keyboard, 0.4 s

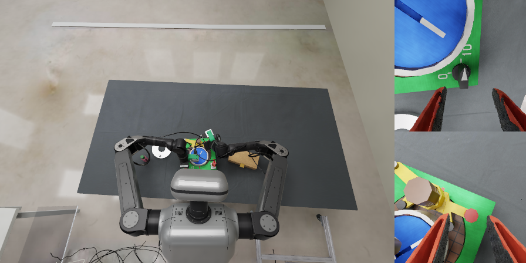R 70 1079 357, -23 82 52, 91 -1 42, 39. L -76 1108 223, 9 98 -19, 2 -19 -98, 49. Camera 1225, 0 93 37, 100 0 0

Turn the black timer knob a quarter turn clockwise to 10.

L> a73 r56 w3 k1
